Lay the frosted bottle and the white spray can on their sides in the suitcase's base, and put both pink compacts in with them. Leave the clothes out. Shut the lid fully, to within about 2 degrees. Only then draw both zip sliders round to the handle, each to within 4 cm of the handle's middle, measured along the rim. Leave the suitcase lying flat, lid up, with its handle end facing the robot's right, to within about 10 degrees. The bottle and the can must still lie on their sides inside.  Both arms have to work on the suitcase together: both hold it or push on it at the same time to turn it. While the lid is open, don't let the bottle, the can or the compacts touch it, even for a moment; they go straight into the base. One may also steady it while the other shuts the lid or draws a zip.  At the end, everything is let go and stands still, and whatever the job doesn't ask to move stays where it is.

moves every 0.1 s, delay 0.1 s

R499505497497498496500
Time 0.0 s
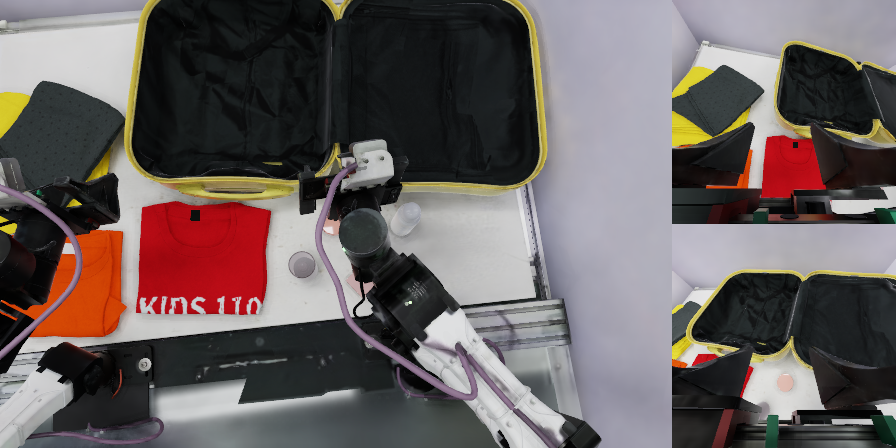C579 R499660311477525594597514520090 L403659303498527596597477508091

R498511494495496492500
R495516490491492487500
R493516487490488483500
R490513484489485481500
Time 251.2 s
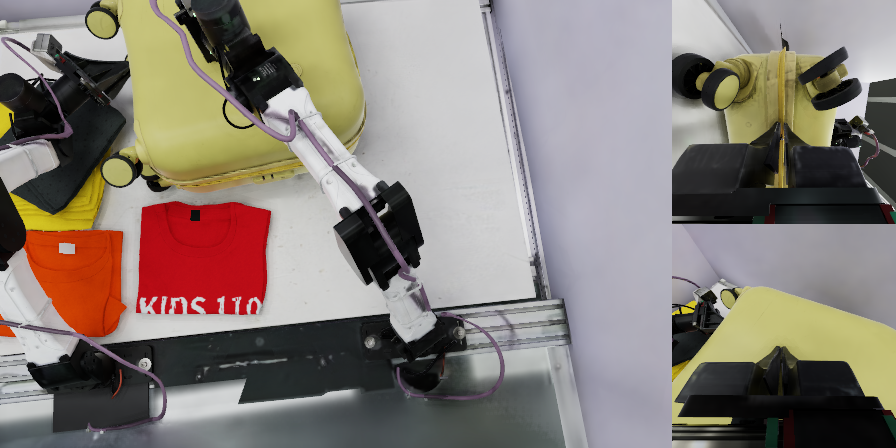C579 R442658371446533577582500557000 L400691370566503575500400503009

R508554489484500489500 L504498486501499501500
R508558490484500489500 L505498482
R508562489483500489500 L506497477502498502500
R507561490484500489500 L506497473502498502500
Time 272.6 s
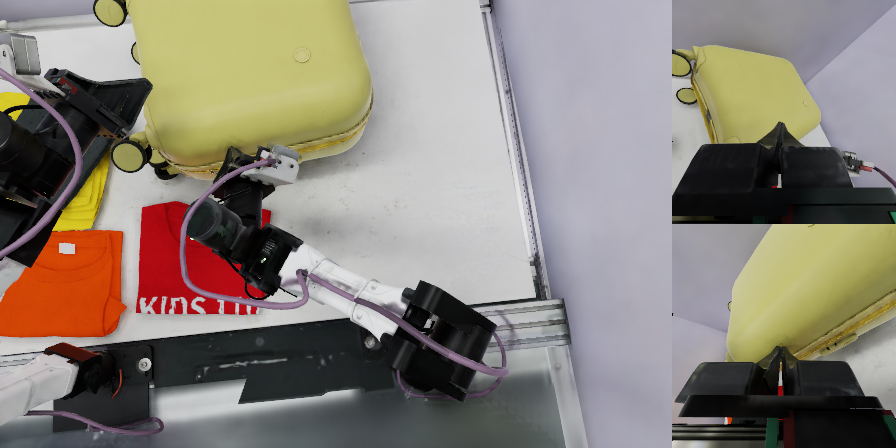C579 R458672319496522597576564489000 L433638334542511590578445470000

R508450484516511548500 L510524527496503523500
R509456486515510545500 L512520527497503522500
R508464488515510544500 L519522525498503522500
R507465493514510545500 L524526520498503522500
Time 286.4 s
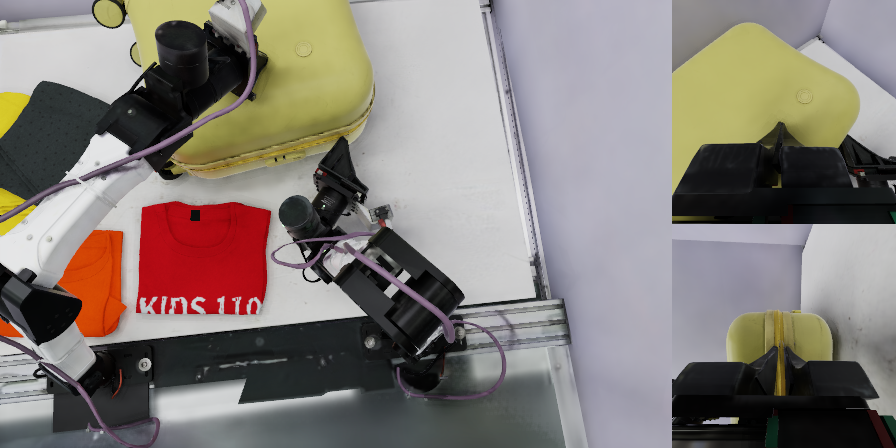C579 R505691329553506584497600495009 L471659354551537577583500445000

hold
R499502500
R499502500
R493501503500494501500 L497513495496500503500
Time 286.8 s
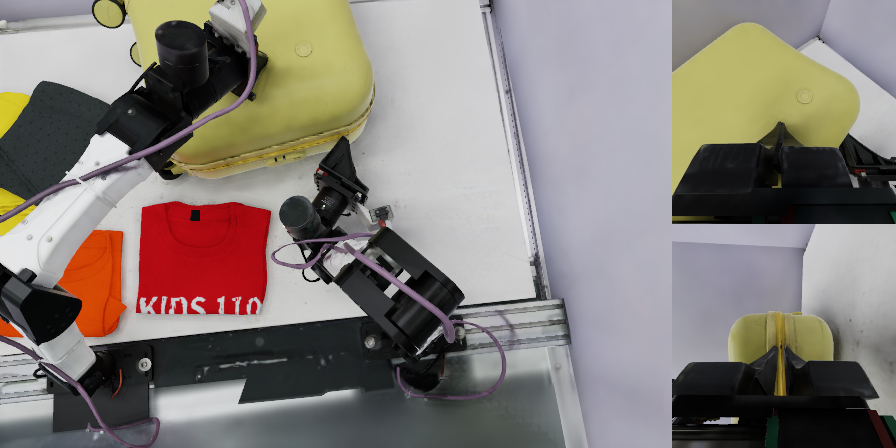C579 R506690329554506584497600495009 L471659354551537577583500445000

R487501506500489502500 L494527491491500507500
R487503507500490501500 L492536489488500509500
R488506507498492499500 L491544488486500510500
R494507506497496498500 L490548487485500511500
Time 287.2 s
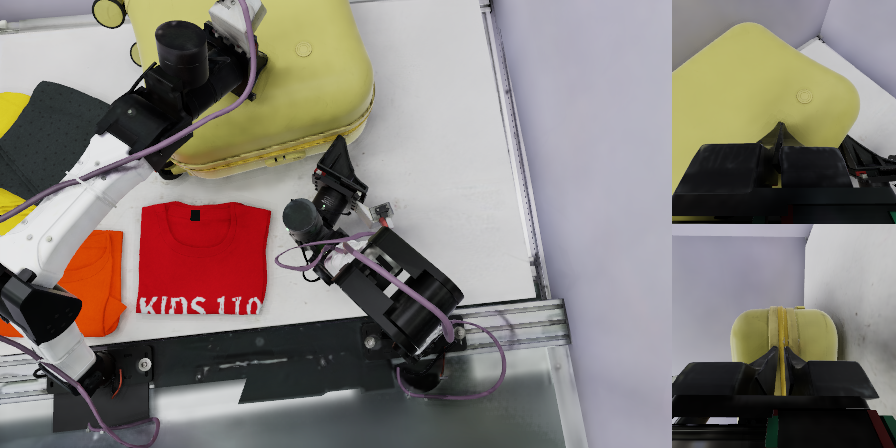C579 R504690330549505587495600497009 L471659354551537577583500445000

R498506505498497498500 L489552486484500512500
R501504505498498499500 L489553486484499512500
R503504506 L488554486483499512500
R506505507498500499500 L488555486483499512500
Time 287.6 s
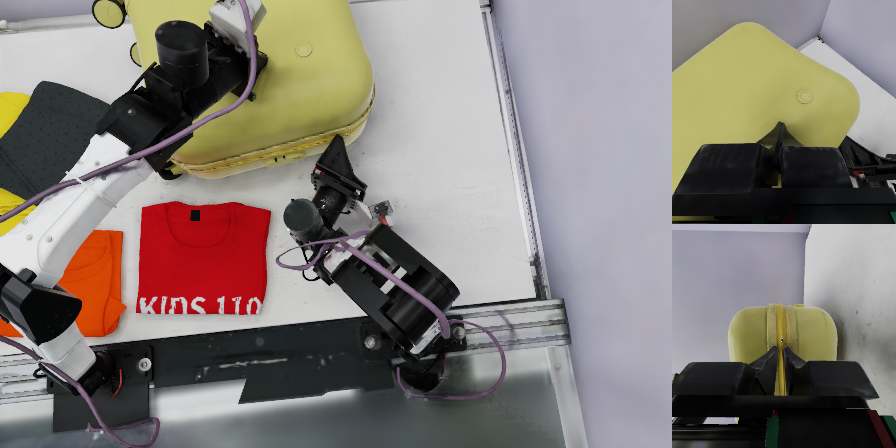C579 R503690330548505588496600496009 L471659354551538577583500445000

R508505507 L487555486483499513500
R508504508 L487555486483499513500
R508504508498500499500 L487556486483499513500
R509503510 L487555486483499513500
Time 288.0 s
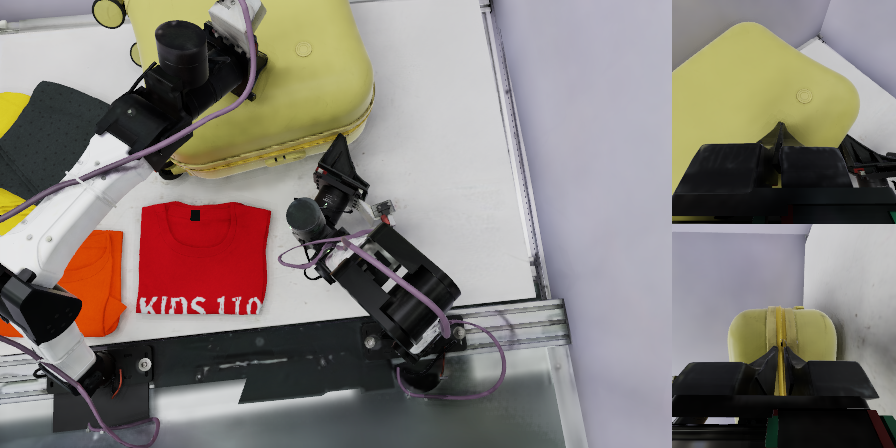C579 R504690331548505588496600496009 L471659354551538577583500445000

R511502511498500499500 L488555486483499513500
R513502513499497499500 L488555485483500513500
R514502514499495499500 L489556485483500512500
R516502514499494499500 L489556485483500512500
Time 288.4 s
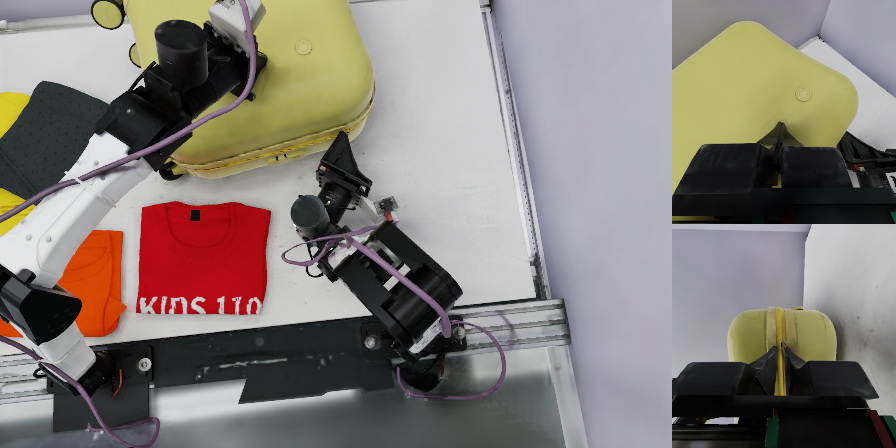C579 R506690332546506588496600496008 L471659354551538577583500445000

R514502512499494499500 L490556485483500512500
R512501512499493500500 L490555485483500512500
R512501512499493499500 L491555485483500512500
R512501514499493499500 L491555485483500512500
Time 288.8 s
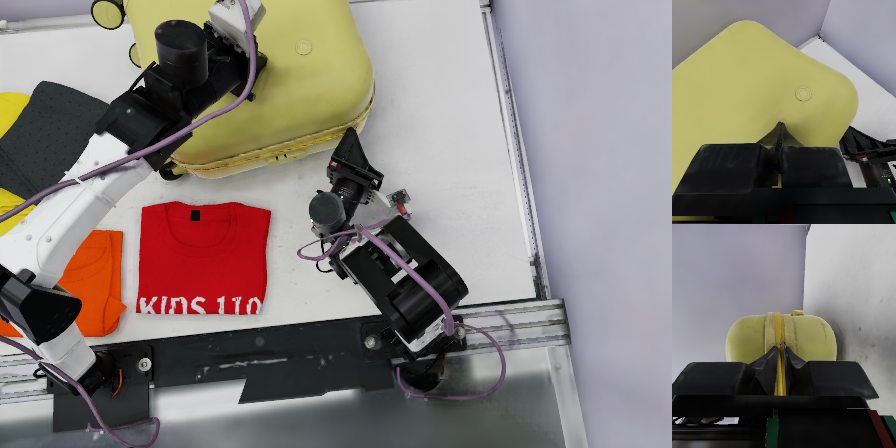C579 R509691335541506591496600496008 L471659354551538577583500445000

R512501514498493498500 L491555484483501512500
R511502514498493498500 L492555484483501512500
R510502514498493498500 L492555484483501512500
R510502514498493498500 L493555484483501512500
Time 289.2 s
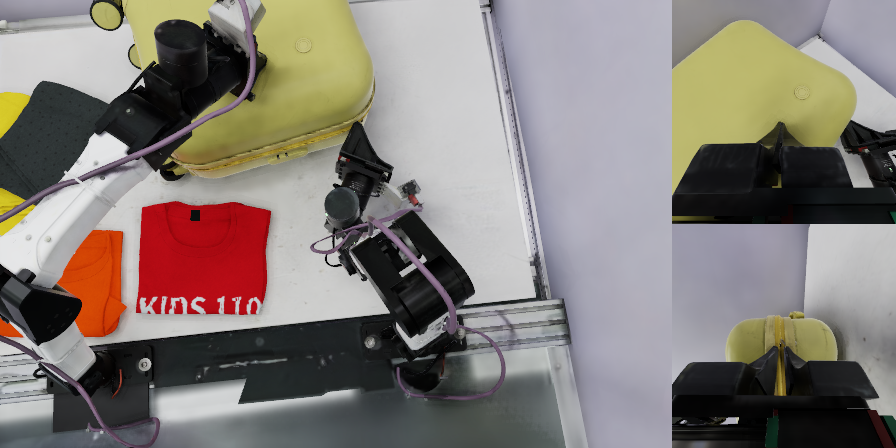C579 R512691338536506593496600495008 L471659354551538577583500445000

R511502514498494498500 L493555484483501512500
R510502515498493498500 L494555484484501512500
R510502515498493499500 L494555484484501511500
R508502515498490499500 L494555484484501511500
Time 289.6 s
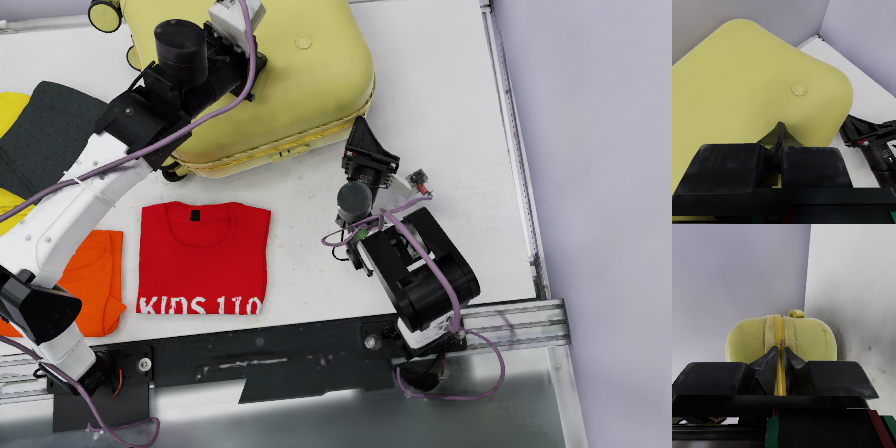C579 R513691341528506596496600495008 L471659354551539577583500444000

R507502517498487498500 L495555484484501511500
R507503519498485498500 L495554484484502511500
R506503521498484498500 L495554484484502511500
R505503523498484498500 L495554484484501511500
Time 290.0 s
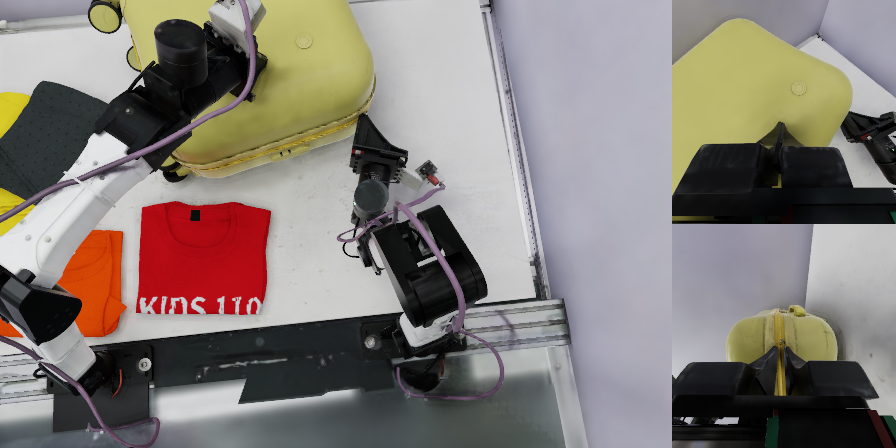C579 R514691343517506598496600495008 L471659353552539576583499444000

R504503525497483497500 L495553484485501511500
R503504527497484497500 L495553484485501511500
R503504529497484497500 L495553484485501511500
R502504531497485498500 L496553484485501511500
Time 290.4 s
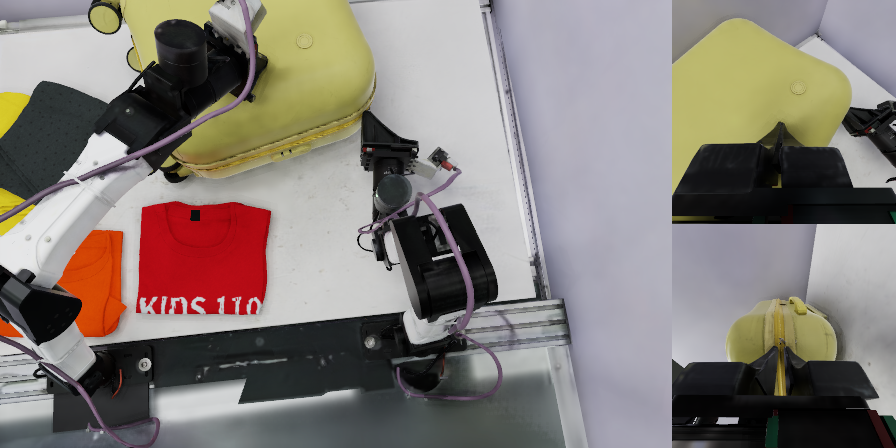C579 R516691344501506600497600494008 L471659353552539576583499444000

R502504534497485498500 L496553484485501511500
R502503537497486498500 L496553484485501511500
R502503540497486497500 L496552484485501511500
R502503544497485497500 L496552484485502511500
